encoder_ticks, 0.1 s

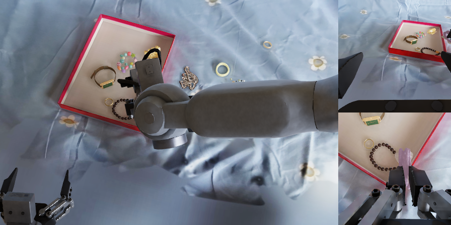R joints 22 71 -85 87 132 -5 49, 591 12 101, 53 11 -84, 15 -99 -4, 9. L joints 100 -72 -31 -129 -12 12 -1, 418 213 191, 95 -15 -26, -16 -99 -1, 98. Camera 101 6 997, 45 -5 -89, -12 -99 0
2301,2852,1085,3033,3555,1986,2610,9,3191,1229,1697,584,1914,2181,2039,98

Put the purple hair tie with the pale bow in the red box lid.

2296,2894,1075,2974,3517,1956,2558,0,3191,1229,1697,584,1914,2181,2039,98
